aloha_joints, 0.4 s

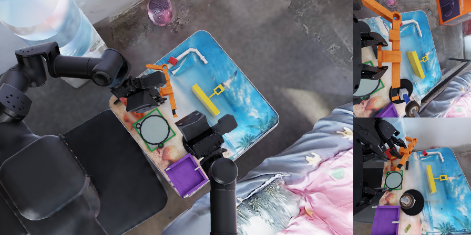R joints -66 -52 82 -102 -165 32 -61, 408 -95 281, -1 40 -92, -14 -91 -40, 62. L joints -19 39 -40 -113 79 58 41, 427 90 162, 50 -30 -81, -43 -90 6, 50. Camera 313 -153 1497, 7 9 -99, 78 -62 0
[-0.334, 0.681, -0.705, -1.970, 1.385, 1.006, 0.722, 0.47, -1.159, -0.900, 1.427, -1.789, -2.872, 0.563, -1.059, 0.60]

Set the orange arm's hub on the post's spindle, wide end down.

[-0.308, 0.763, -0.715, -2.097, 1.320, 0.972, 0.629, 0.07, -1.123, -0.892, 1.353, -1.749, -2.874, 0.689, -1.025, 0.60]
